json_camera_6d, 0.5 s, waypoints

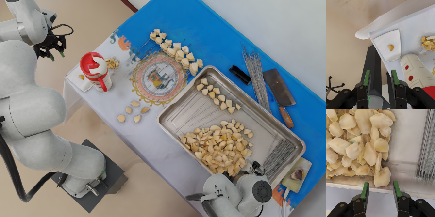R 288 316 1255, -7 16 98, 79 61 -4, 47. L -460 -230 1271, 7 41 91, 92 -38 10, 41. Camera 1363, 0 -26 -97
{"right": {"position": [0.288, 0.316, 1.255], "rotation": [0.611, -0.774, 0.170, 0.788, 0.614, -0.038], "gripper": 0.047}, "left": {"position": [-0.460, -0.230, 1.271], "rotation": [-0.384, -0.828, 0.408, 0.921, -0.377, 0.103], "gripper": 0.041}}

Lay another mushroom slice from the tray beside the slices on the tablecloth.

{"right": {"position": [0.287, 0.322, 1.276], "rotation": [0.614, -0.769, 0.176, 0.786, 0.615, -0.058], "gripper": 0.047}, "left": {"position": [-0.460, -0.230, 1.271], "rotation": [-0.384, -0.828, 0.408, 0.921, -0.377, 0.103], "gripper": 0.041}}
